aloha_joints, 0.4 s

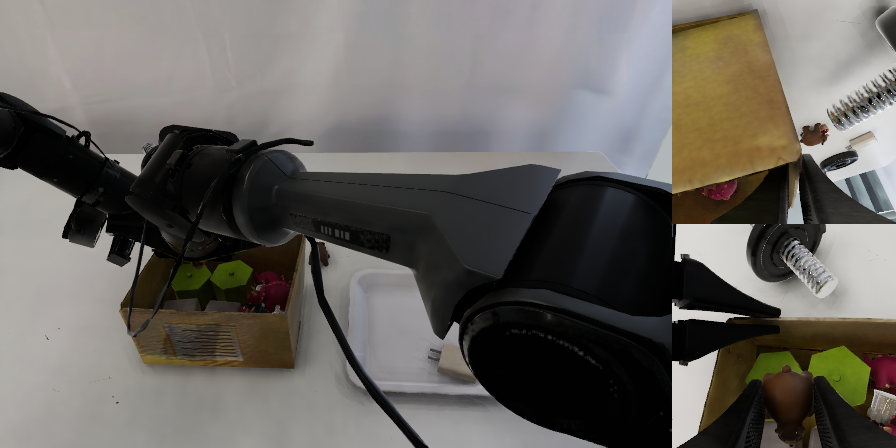R joints 55 133 -114 -26 43 67, 398 148 125, 62 23 -75, 11 -97 -21, 28. L joints -1 126 -93 -52 67 -55, 458 183 95, 17 -66 -73, 96 -5 27, 6. Camera -8 -16 457, 80 1 -60, 0 -100 -1
[-0.010, 2.196, -1.618, -0.904, 1.174, -0.962, 0.06, 0.966, 2.321, -1.997, -0.446, 0.754, 1.178, 0.28]

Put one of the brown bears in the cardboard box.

[-0.010, 2.196, -1.618, -0.904, 1.174, -0.962, 0.01, 0.981, 2.390, -1.962, -0.529, 0.664, 1.285, 0.24]
